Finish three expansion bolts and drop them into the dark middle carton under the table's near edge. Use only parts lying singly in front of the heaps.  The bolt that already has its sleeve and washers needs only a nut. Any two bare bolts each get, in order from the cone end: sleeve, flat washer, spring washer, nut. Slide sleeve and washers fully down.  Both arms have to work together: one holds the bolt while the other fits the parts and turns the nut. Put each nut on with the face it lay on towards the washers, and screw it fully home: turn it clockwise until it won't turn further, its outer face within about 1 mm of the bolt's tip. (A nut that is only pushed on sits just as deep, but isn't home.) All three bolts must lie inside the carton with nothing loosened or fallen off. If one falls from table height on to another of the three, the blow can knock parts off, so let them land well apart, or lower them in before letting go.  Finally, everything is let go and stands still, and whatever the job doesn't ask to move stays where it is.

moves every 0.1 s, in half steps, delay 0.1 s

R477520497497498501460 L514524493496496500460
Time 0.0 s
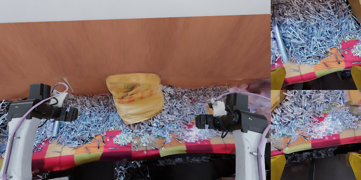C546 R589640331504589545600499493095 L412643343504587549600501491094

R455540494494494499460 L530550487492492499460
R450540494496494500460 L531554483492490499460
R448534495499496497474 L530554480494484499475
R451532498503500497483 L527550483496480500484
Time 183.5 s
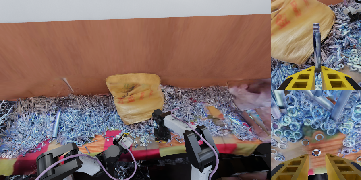C546 R542714339502599487599496489024 L492690339547519586577539450007

hold
R498506499512500503500
R495512502525500507500
R496510500528500506500
R493496510524500506500
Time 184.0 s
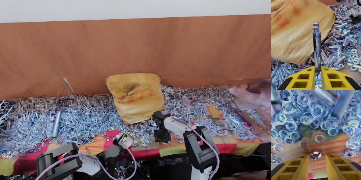C546 R542716337501600490599498489024 L492690339547519586577539450007

R496496515516502503500
R498498514512502503500
R501500509510502502500
R503502503506500501500
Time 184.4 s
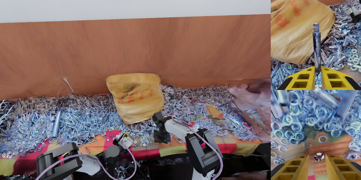C546 R541716339500600496599500489024 L492690339547519586577539450007

R504504500
R504504500
R504502500
R504502500
R504502500
R504502500
R504502500
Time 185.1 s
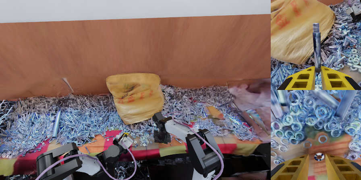C546 R541716338499600498599501489024 L492690339547519586577539450007

R504502500
R504502500
R504504500
R504502500
R504502500
R503502499
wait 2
R504502500
R504502500
R503502499
hold
R503502499501500498485
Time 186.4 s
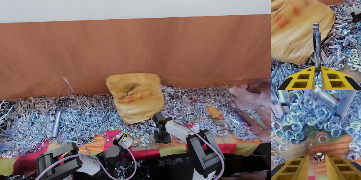C546 R541716338499600499599501489024 L492690339547519586577539450007

R504502500501500498485
R503502497499500497492
R504502495
R504502495
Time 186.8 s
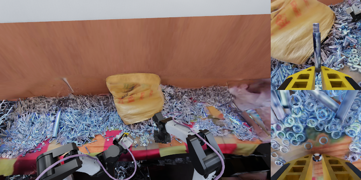C546 R541716339498600500599502489013 L492690339547519586577539450007

R503502497
R504498500499500497506
R503494503
R503492503
R503488503
R499488502498500499490
R494488499
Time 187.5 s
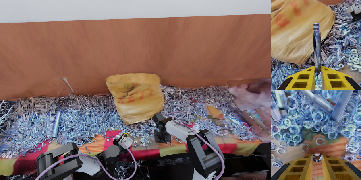C546 R543716339501600501599499489013 L492690339547519586577539450007

R490488502498500506490
R488488503499500508490
R488488503499500508490
R485488504499500508490
R485488504499500508490
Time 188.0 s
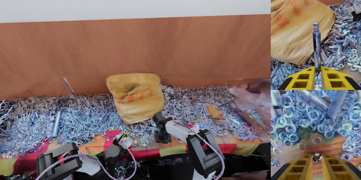C546 R543716339503600500599497489013 L492690339547519586577539450007

R487488505499500508490
R489492504499500506490
R493496501
R496500500
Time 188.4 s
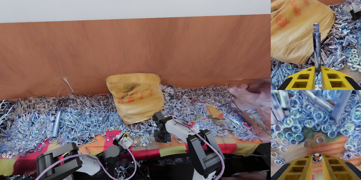C546 R542715339501600500599499489013 L492690339547519586577539450007

hold
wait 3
R500490500
R500482500
R500448500501496503490
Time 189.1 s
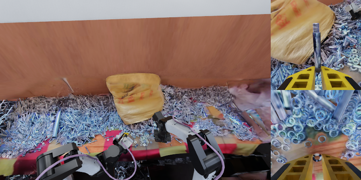C546 R542714339500600499599500489013 L492690339547519586577539450007

R502418501501494507490
R501376498503488514490
R502346496505482519490
R487346490503478523490
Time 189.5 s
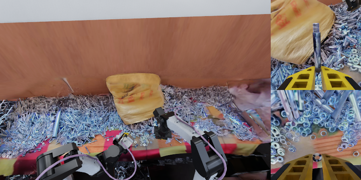C546 R541703341496600500600504492013 L492690339547519586577539450007

R470360483499474523490
R447404477495474522490
R432434475492476518490
R421458477492478518490
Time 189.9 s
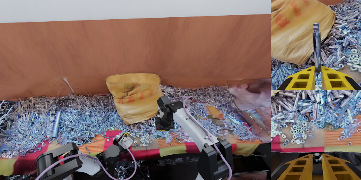C546 R536681344484599504599516501013 L492690339547519586577539450007

R411470484493480517490
R410474492495482517490
R409472498495486517490
R434478498496490514490
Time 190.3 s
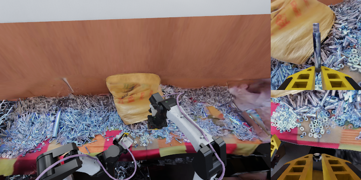C546 R522675343476597500596524512013 L492690339547519586577539450007

R434480496496492514490
R438484493496492514490
R433482495496490514490
R439486496496492514490
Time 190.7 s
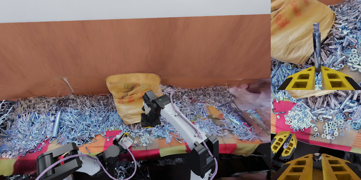C546 R512672343470595498594530517013 L492690339547519586577539450007

R449494491496492514490
R460500487497492512490
R462504488499492513490
R463506491499494513490
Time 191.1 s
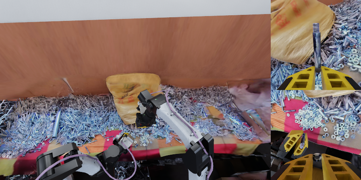C546 R506671342466594495591535521013 L492690339547519586577539450007

R466508494502494512490
R471508496501496509490
R474510495501494509490
R475512493500494511490
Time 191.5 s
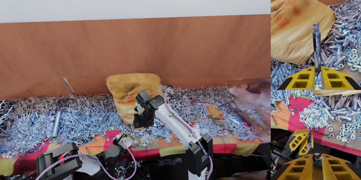C546 R502671341463593495590538523013 L492690339547519586577539450007

R475514492500494511490
R479512493501494509490
R482504497503496508490
R485498500503496508490
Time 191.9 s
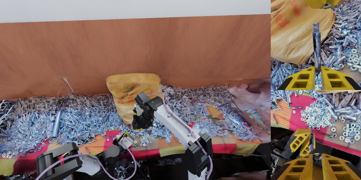C546 R501673340461592493589540524013 L492690339547519586577539450007

R487500499504498506490
R488498497502498505490
R490498498502498505490
R491496496502498505490
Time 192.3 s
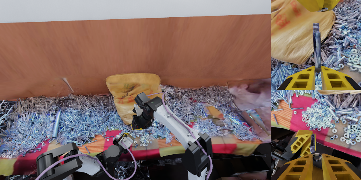C546 R500673340460591493588540524013 L492690339547519586577539450007

R494496498
R496494498
R498490499
R500488500
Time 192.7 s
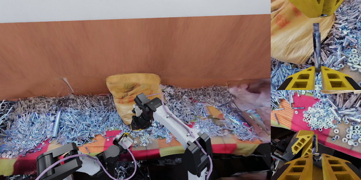C546 R499674340459591492587542525013 L492690339547519586577539450007

R501490498
R503492499
R502496501
hold
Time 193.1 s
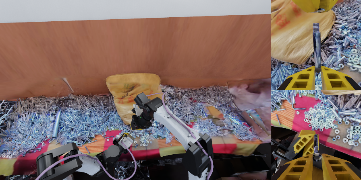C546 R499673340458591494587542525013 L492690339547519586577539450007

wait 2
R497506501
R495512502
R493516501
R491520501
R491524501
R493520501
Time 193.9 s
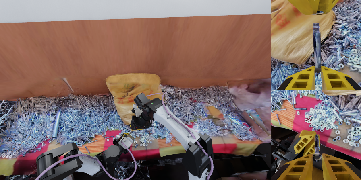C546 R498674340458590494587542526013 L492690339547519586577539450007

R495516502
R498514504
R499514502
R499514502
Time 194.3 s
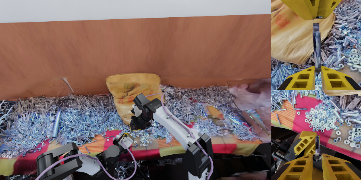C546 R498674340457590494586543527013 L492690339547519586577539450007

R499514502
R499512502
R499510502
R499510502
R499510502
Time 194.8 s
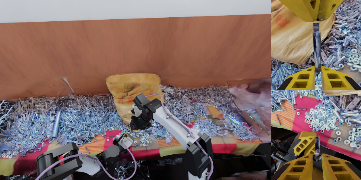C546 R498674340457590494587543526013 L492690339547519586577539450007

R500510500
R500508500
R500508500
R502506501
hold
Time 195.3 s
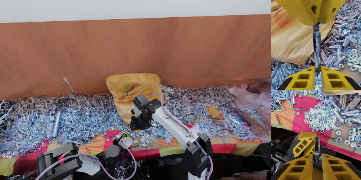C546 R497675340458590493587543526013 L492690339547519586577539450007

hold
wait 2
R502500501501500498514
R502500501501500498509
R502500501500500500507
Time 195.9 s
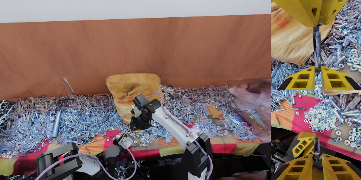C546 R497676340458590493587542526018 L492690339547519586577539450007

hold
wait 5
R506488501
R511478500
R529474499500502496500
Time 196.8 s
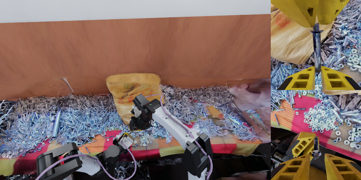C546 R498676340458591493587542525022 L492690339547519586577539450007

R546470500501506494500
R572474500500510489500
R590476497500514485500
R591474491502512486500
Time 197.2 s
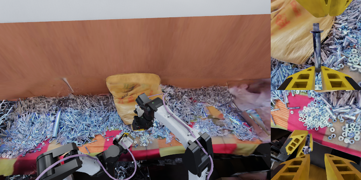C546 R504676341462592492590539520022 L492690339547519586577539450007

R590490484502512486500
R587508481503510484500
R587524481501512483500
R585528491503512484500
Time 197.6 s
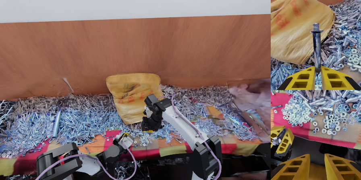C546 R517678338469595491594532512022 L492690339547519586577539450007

R581526498506512485500
R581526500508512486500
R556508502510506491500
R555508504510506491500
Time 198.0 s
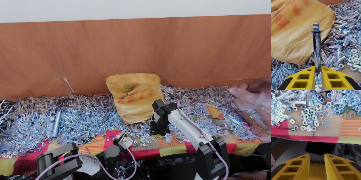C546 R530686336477597489597523503022 L492690339547519586577539450007

R559514504511506489500
R575526497508510486500
R557514498509506489500
R558512503509506489500
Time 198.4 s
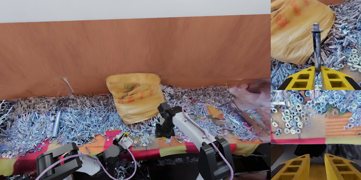C546 R539692335482598490598518497022 L492690339547519586577539450007

R559516504509506489500
R574526499508510486500
R559516499507508488500
R556518502508508486500
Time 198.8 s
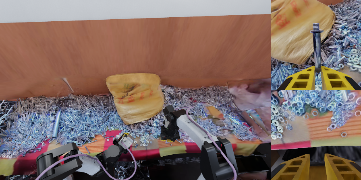C546 R548698334487599490599512491022 L492690339547519586577539450007

R552518505508508486500
R558524503506508485500
R549514503506506487500
R530516506506506487500
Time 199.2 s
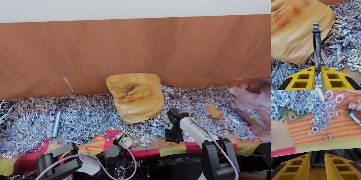C546 R555704333492599490599507486022 L492690339547519586577539450007

R517520507506506487500
R512526503504508486500
R513526501501510487500
R510522502501510487500
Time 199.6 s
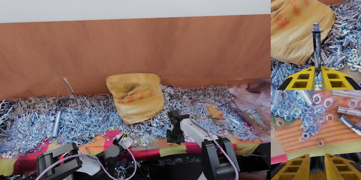C546 R558707333496600492599502483022 L492690339547519586577539450007

R506518502500508489500
R506516502500508489500
R504518500500508489500
R504518500498508488500
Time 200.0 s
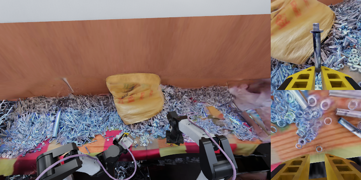C546 R559711334500600491598499480022 L492690339547519586577539450007

R505512498499506491500
R504506500499504493500
R504500500501502494500
R504498500
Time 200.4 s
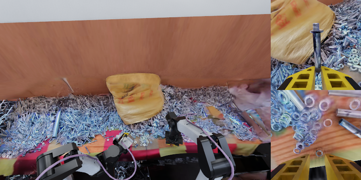C546 R559713334502600491597496478022 L492690339547519586577539450007

R504498500
R503498499
R503498499
hold
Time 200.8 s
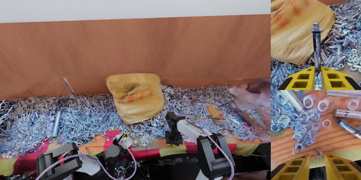C546 R559713334503600491597495477022 L492690339547519586577539450007

hold
hold
hold
hold
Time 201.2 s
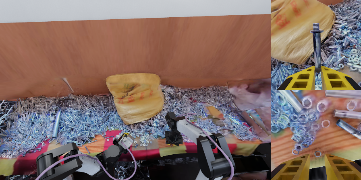C546 R559713334504600491597494477022 L492690339547519586577539450007

R503502499498500504500
R504508500
R504510502
R500510500
R500510500
R499510502
R499510502
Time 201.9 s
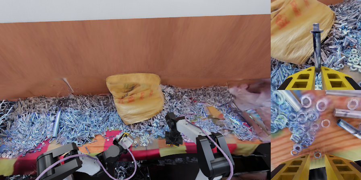C546 R559713334505599490597493477022 L492690339547519586577539450007

R500512500
R500510500
R500510500
R500508500
